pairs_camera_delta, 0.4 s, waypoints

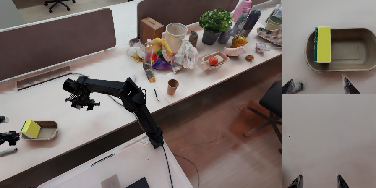R -327 85 867, -28 53 80, 96 19 21, 39. L -599 187 709, -4 -4 100, 100 -2 4, 56. Camera 862, 1 -58 -82

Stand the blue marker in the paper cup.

R: position x=+47 y=-49 z=+24 rotation rx=+3.0 ry=+2.9 rz=+0.4 grip=+1 | L: position x=+8 y=-1 z=-31 rotation rx=-2.3 ry=+0.6 rz=+0.1 grip=+1
